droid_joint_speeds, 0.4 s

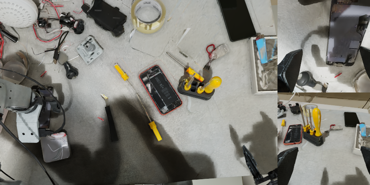R joints 17 -15 -71 -40 21 46 83, 163 -279 156, 89 37 -27, 38 -92 -2, 82. L joints -86 80 -85 21 44 -81 -35, 246 260 58, -1 -1 -100, 0 100 -1, 74. Camera 153 5 832, 18 0 -98, 1 -100 0

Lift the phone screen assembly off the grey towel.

[0.00, 0.00, 0.00, 0.00, 0.00, 0.00, 0.00, 0.00, 0.08, 0.03, 0.13, 0.01, 0.39, -0.07, 0.33, 0.11]
